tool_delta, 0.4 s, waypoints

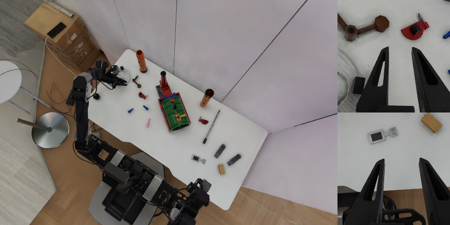R 164 1054 -84, 40 73 55, 81 0 -59, 37. L -296 1230 537, 84 54 -3, 22 -39 -90, 26. Camera 1323, 0 97 26, 100 0 0

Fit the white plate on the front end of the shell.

R500500500500500500501 L442452449512509546501
